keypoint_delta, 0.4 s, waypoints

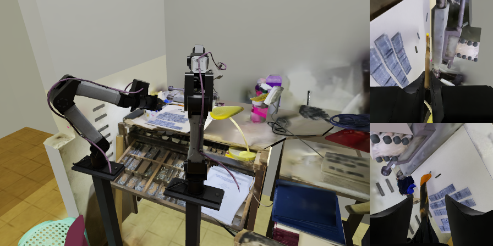R 46 402 1116, 12 70 70, 40 61 -68, 50. L -115 481 1120, 41 37 84, 15 -93 34, 6. Camera 683, 0 47 88, 100 0 0

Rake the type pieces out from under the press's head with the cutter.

R500500500502502497498497503 L499509506505502496507491501
